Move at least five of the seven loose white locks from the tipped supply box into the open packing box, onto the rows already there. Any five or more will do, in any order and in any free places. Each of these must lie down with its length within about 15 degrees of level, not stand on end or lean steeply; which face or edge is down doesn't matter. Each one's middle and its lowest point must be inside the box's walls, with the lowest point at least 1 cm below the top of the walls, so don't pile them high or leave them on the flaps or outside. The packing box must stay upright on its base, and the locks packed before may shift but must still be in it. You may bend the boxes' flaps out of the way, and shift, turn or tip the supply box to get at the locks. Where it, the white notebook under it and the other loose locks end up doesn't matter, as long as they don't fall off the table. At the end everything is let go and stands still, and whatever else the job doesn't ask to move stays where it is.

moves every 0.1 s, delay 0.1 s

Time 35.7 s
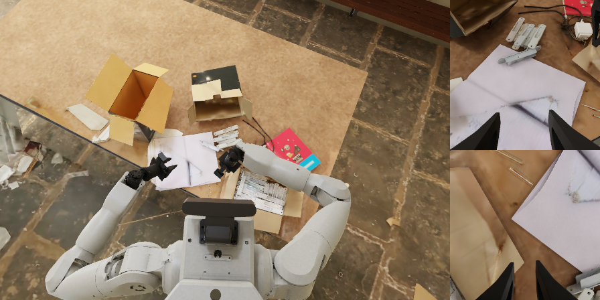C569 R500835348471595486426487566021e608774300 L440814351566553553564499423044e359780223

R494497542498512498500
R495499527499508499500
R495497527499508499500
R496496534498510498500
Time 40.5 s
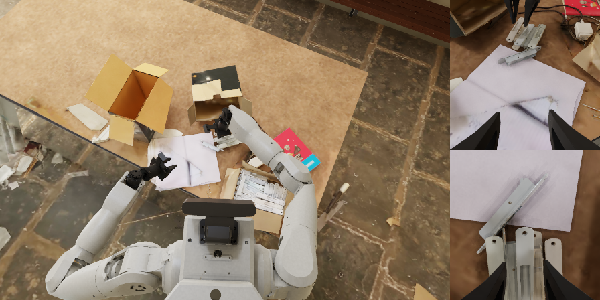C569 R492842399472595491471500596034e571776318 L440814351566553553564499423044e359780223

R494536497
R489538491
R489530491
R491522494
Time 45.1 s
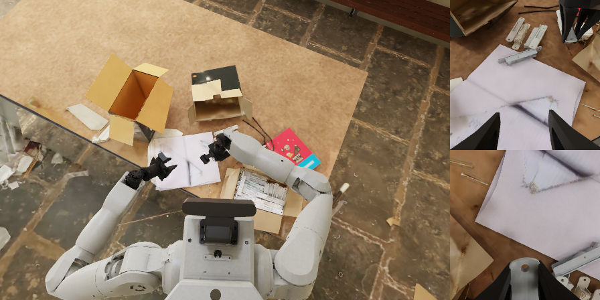C569 R488832358476596487438495578022e593778307 L440814351566553553564499423044e359780223

R511501464501491499490
R514500466501491500490
R517501468502491500490
R520501468502491499490
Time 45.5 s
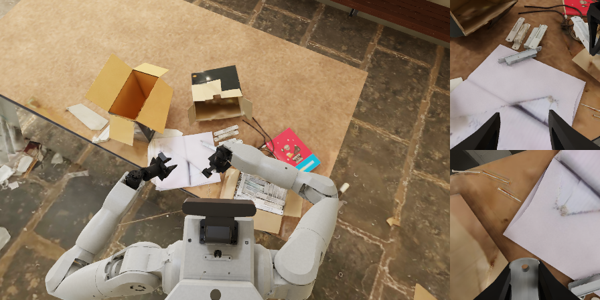C569 R491832343478596485428494569022e599778303 L440814351566553553564499423044e359780223

R521501467501491499490e525491489
R514501481501495500490
R514500483501495500490
R516497479502493500490
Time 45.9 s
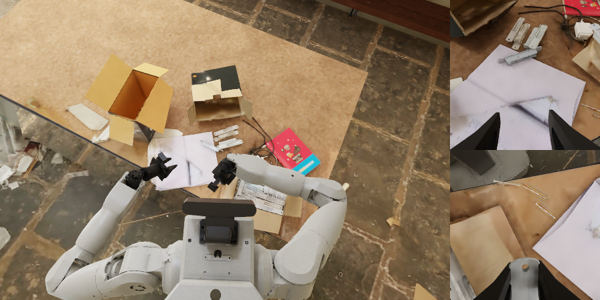C569 R496834330481597483421495561022e607777299 L440814351566553553564499423044e359780223

R519498469502491500490
R526501470501491500490
R530501476501491500490
R530502480501492499490
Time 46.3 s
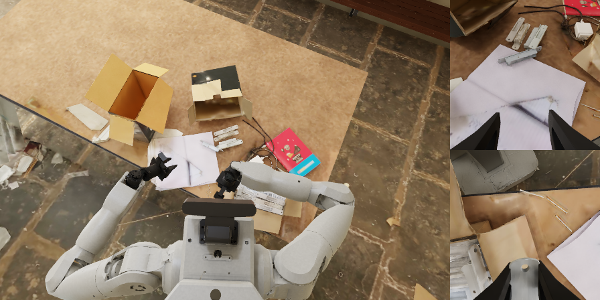C569 R503832320482597483414493550022e614774294 L440814351566553553564499423044e359780223

R533502484501492499490
R535501487502491500490
R539501489502492499490
R538508493501493499490
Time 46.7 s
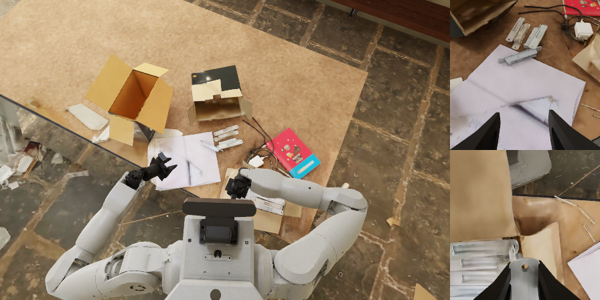C569 R514833313485597483408492538022e624770287 L440814351566553553564499423044e359780223

R532512497501494499490
R527513499501495499490
R517515501
R508516504
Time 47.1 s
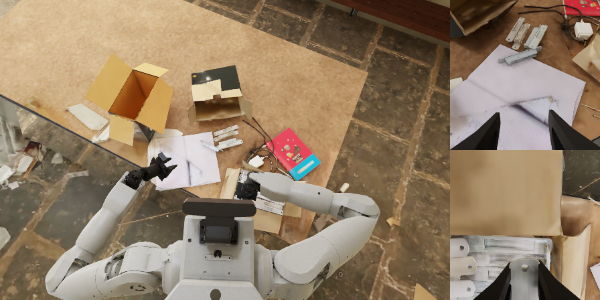C569 R525836310487598483405493529022e631765281 L440814351566553553564499423044e359780223

R504515505
R502512504
R501509503
R501509503
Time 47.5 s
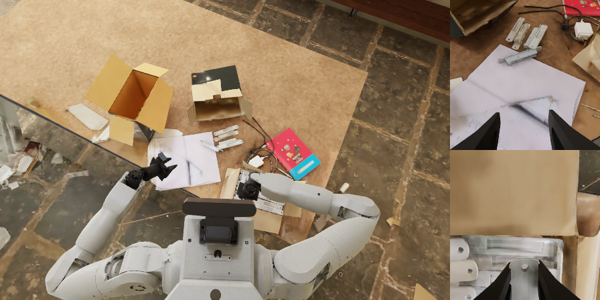C569 R526841311487598483405493529022e631766280 L440814351566553553564499423044e359780223

R501509503
R501509502
R501508502
R501505502
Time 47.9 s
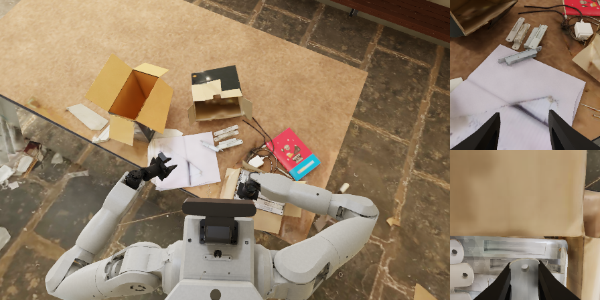C569 R527844312487598483405493529022e630767280 L440814351566553553564499423044e359780223

R501502502
hold
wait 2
R500501501500500500514
R500501501500500500512
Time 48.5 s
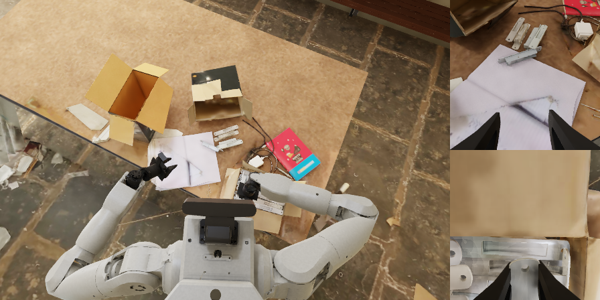C569 R527845312487598483405493529022e630767280 L440814351566553553564499423044e359780223

R500500500500501500510
hold
hold
hold
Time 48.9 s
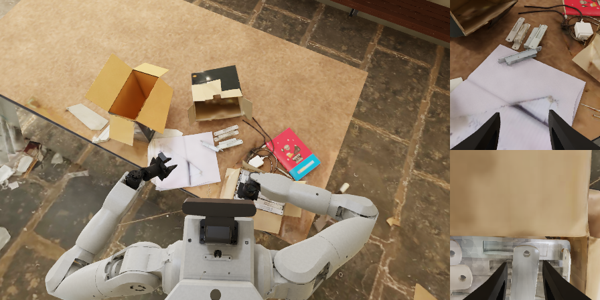C569 R527845312487598483405493529032e630767280 L440814351566553553564499423044e359780223

R500488499
R501476499
R497465502500503501500
R495462507500506501500
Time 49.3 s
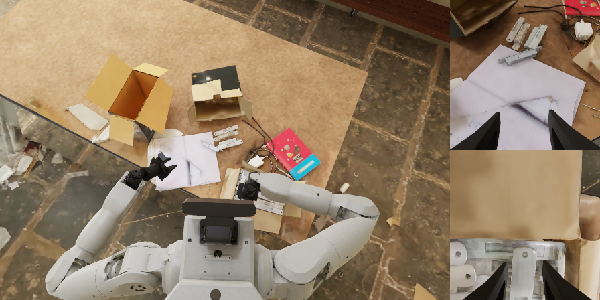C569 R526841311487597481405493530032e630766280 L440814351566553553564499423044e359780223

R489477520500513501500
R483494528499518502500
R488502520499512501500
R486503519498511501500
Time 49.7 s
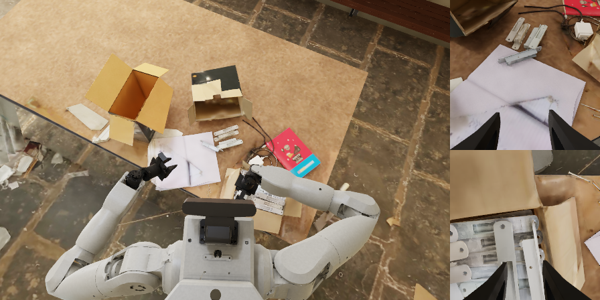C569 R522832319482597485412491547032e630765283 L440814351566553553564499423044e359780223

R483503524497516502500
R487502521499512502500e488513504
R486502521499512501500e487514504
R483505521497516501500
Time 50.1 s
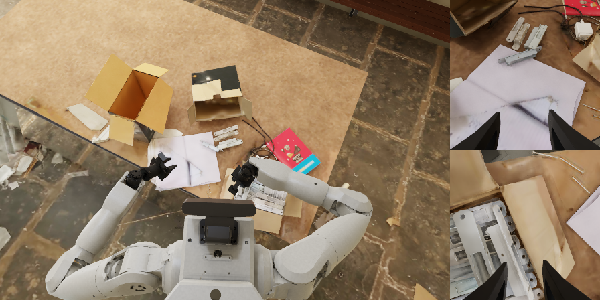C569 R517833329477596487422489562032e625769286 L440814351566553553564499423044e359780223

R487505516497512501500
R485502519498512502505
R483502525498516502505
R487503520499512502500
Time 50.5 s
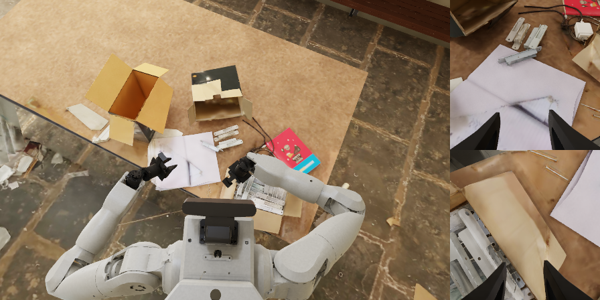C569 R513834337473596489436491576035e620773288 L440814351566553553564499423044e359780223

R485502519498512502500
R482502523497516502500
R487503519498512501500
R484502519498511502500
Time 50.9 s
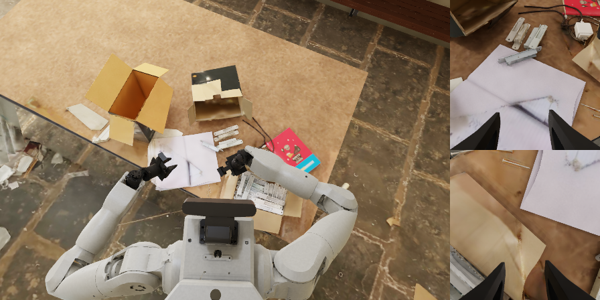C569 R508835347469595493453490588036e615777291 L440814351566553553564499423044e359780223

R482503523497515502500
R486504522498513502500
R483502522498512502505
R482503525497514502504
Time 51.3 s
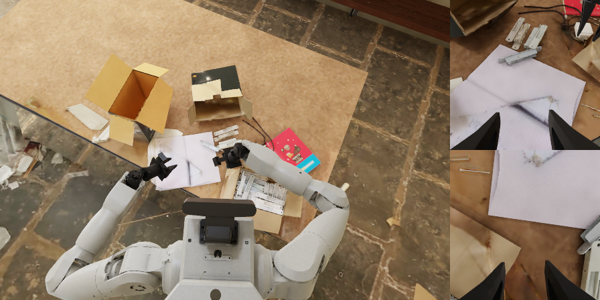C569 R502836356466594497469491595037e608781294 L440814351566553553564499423044e359780223

R484503524498512502500e477515504
R481502522498512502500e475516503
R480505523497515502500
R482506520497512502500
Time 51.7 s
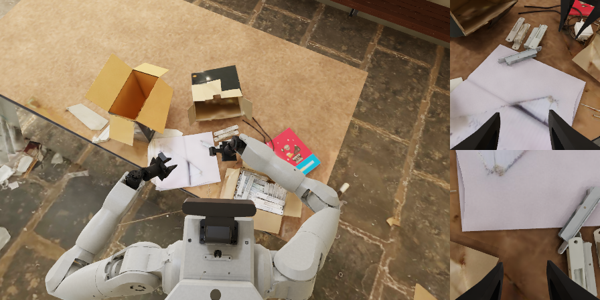C569 R497836366463593502488493599040e600785296 L440814351566553553564499423044e359780223

R481504520497512502500
R481503526497515502500
R484502524498513502500
R482502519498511502505
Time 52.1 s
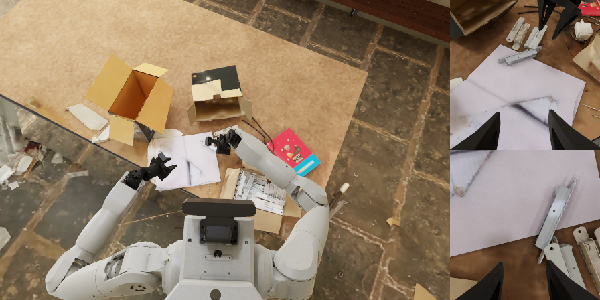C569 R491838377462592507508495600040e590789298 L440814351566553553564499423044e359780223

R483503518497512502505
R484503519497512502500e470512500
R487502512498507502500e477509499
R489508505499506501500
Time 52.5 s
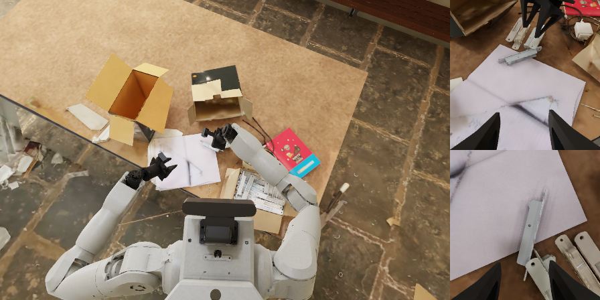C569 R486838386461591512524498597044e580793299 L440814351566553553564499423044e359780223

R492512502499507500500
R494512502499507500500
R493509501498505501500
R494506502499504501500
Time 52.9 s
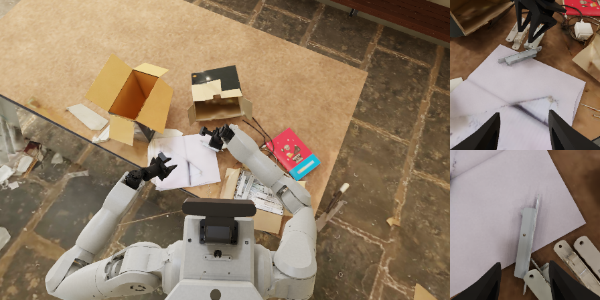C569 R483842387462591514532499595044e574796297 L440814351566553553564499423044e359780223

R495505503499504500500
R495506501499504500500
R492509499499504500500
R489510492498502502500
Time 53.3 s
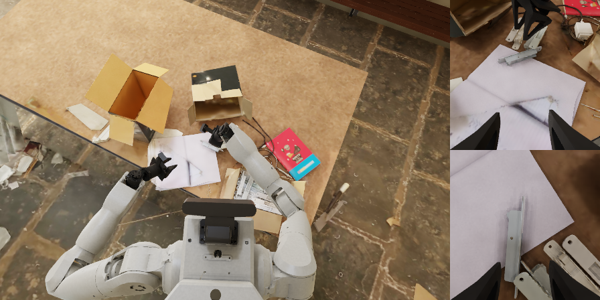C569 R484842391463591518538497592044e568800294 L440814351566553553564499423044e359780223

R492507492
hold
R502499502
R502497503
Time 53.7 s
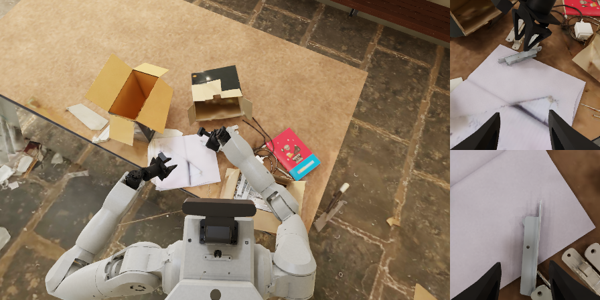C569 R480846387462591516538500592044e563804291 L440814351566553553564499423044e359780223

R501498501
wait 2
R492512504503501497500
R484523507506502495500
R484519502504501496500
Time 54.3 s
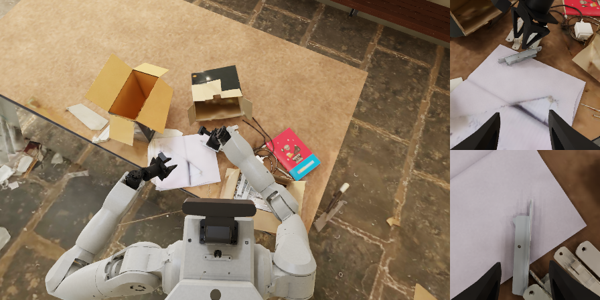C569 R481848391465592520541495591044e562804291 L440814351566553553564499423044e359780223

R480518498501500498500
R487525503502502496500e471506493
R492526506501502496500e471505492
R488522498
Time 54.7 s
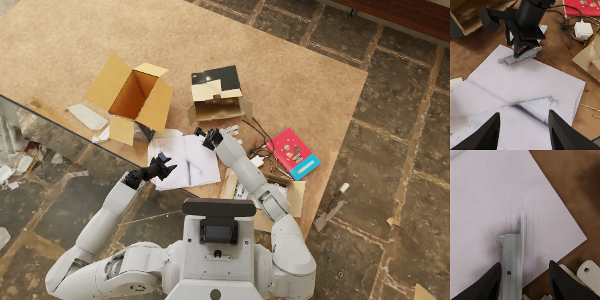C569 R477855394472593526543488590044e553805290 L440814351566553553564499423044e359780223

R489512495499499501460
R495509495499499500460
R500508495499500499470
R502507497499500499491
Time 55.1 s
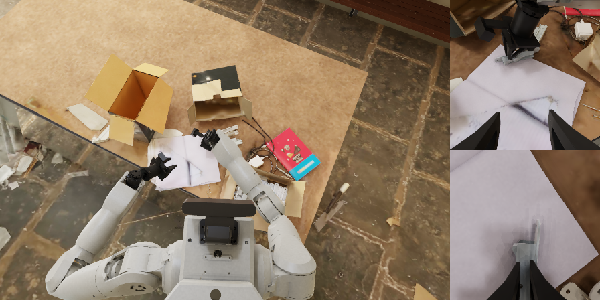C569 R473857394470592525542489590005e548805290 L440814351566553553564499423044e359780223

R503507498
R503507498
R503507498
R499503493
R495500488
R494483488499497501500
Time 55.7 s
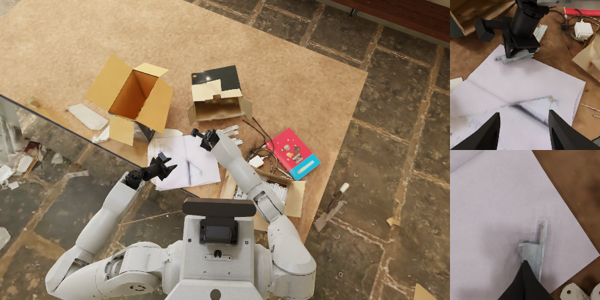C569 R473858393471592525542489590000e548805290 L440814351566553553564499423044e359780223

R496469490498494503500e507499502
R502456498499489503500e515494510
R504451502501485503500
R506449499500483502500
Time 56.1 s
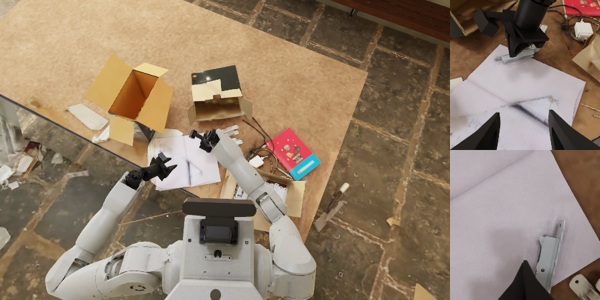C569 R471848387466592517532495595000e552805290 L440814351566553553564499423044e359780223

R509449498500483501500
R507467501501490500500
R504486504502498500500e502498503
R500497501e496503496
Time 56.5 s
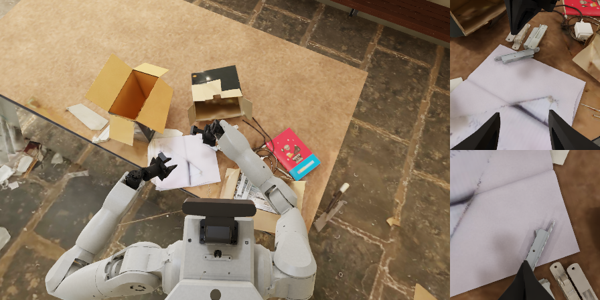C569 R474832388462592511515494599000e561799298 L440814351566553553564499423044e359780223

R495504493
R494502493
R495498497
R496497498
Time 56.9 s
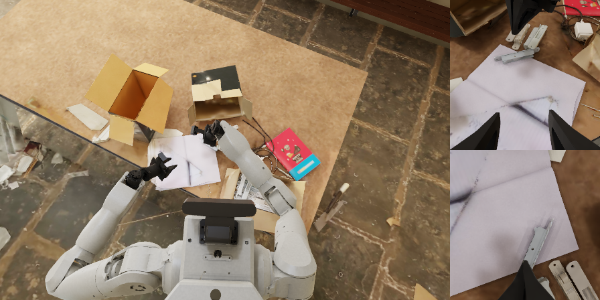C569 R475833387463592511515494599000e560800297 L440814351566553553564499423044e359780223

R497497499
R497497499
R497497499
R497497499
R497497499
R497498499
R498499499
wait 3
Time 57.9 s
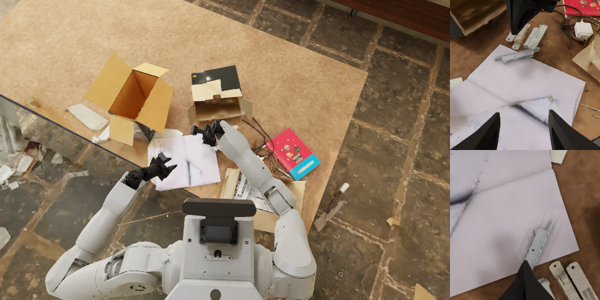C569 R474833387462592511515495599000e559800296 L440814351566553553564499423044e359780223

R502512503501505500522
R505524506502511501522
R505534503501515501540
R506542498499515500526e475522467
R504540498499514501514e471520467
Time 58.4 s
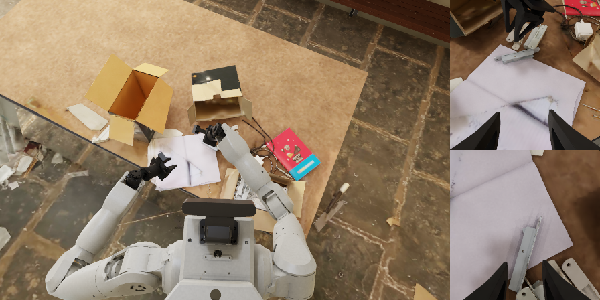C569 R477840391463591520529491595037e556804291 L440814351566553553564499423044e359780223

R499535498500514502500
R493534498500510499500
R491533503501507496500
R491527504500504496500e472500495
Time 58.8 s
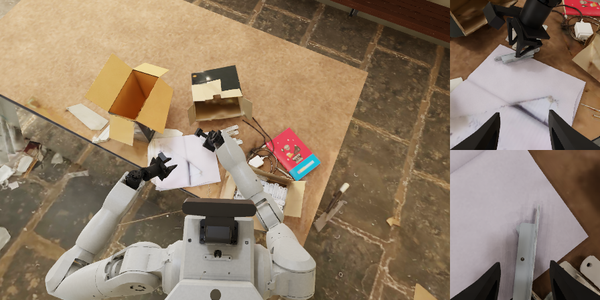C569 R477854392468591527545489589045e546810282 L440814351566553553564499423044e359780223

R492518504499501497500e476498499
R494509502499500499460
R497502500499500500460
R501500501500500500469
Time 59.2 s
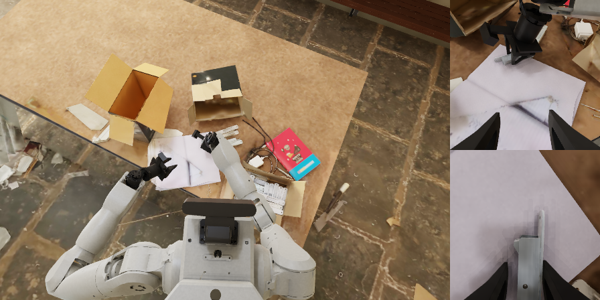C569 R474861393472592527546488588025e538809281 L440814351566553553564499423045e359780223

R502500501500500500481
R502500502500500500481
R503500502500501500481
R499497498501500500490
R495493494501498500490
R496478495499495502490
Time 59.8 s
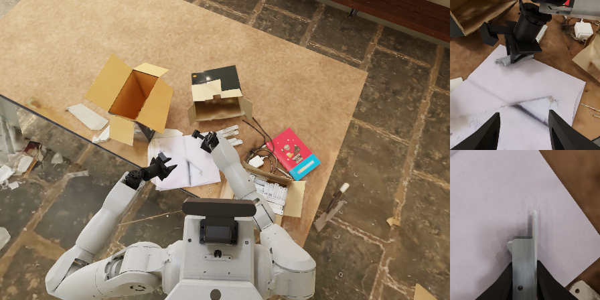C569 R474860393471592527546488588020e538809282 L440814351566553553564499423045e359780223

R498464497497494503490
R507457502498490501490
R512451507500486500490e522489523
R513449504501484500490e521489522
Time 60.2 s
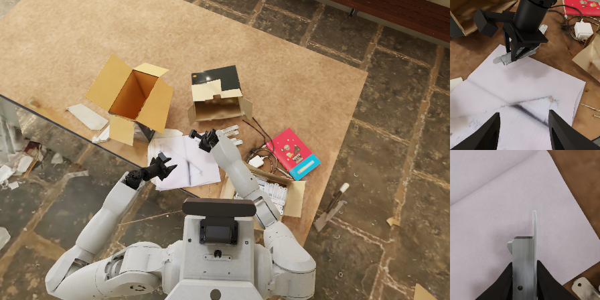C569 R471848388465592517534496594020e543808285 L440814351566553553564499423045e359780223

R512453499501485500490
R506473497500491500490
R507490504
R504499503
